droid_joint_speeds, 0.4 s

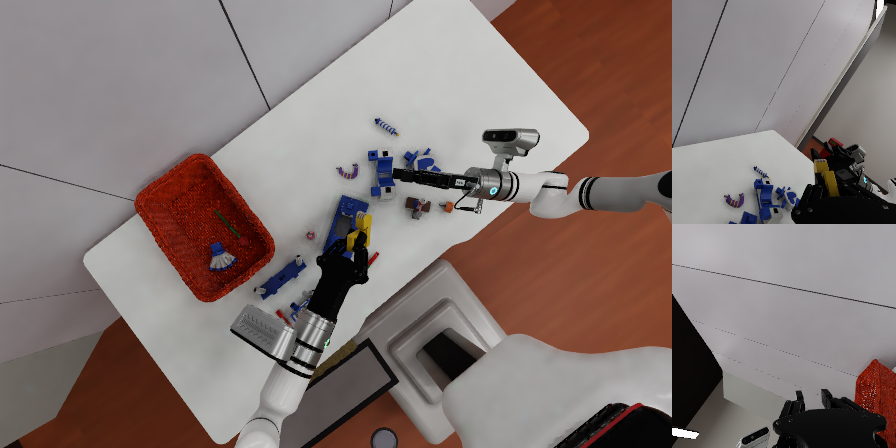R joints 32 95 7 47 59 83 263, 418 -95 266, 61 74 30, 45 0 -89, 27. L joints -12 -78 -64 -98 -138 31 233, 384 37 283, 44 -88 -17, -71 -46 53, 12. Camera 381 80 825, 8 -6 -100, -61 -79 0

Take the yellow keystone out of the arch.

[0.00, 0.00, 0.00, 0.00, 0.00, 0.00, 0.00, 0.58, -0.34, 0.34, 0.18, -0.10, 0.31, 0.09, -0.14, 1.00]
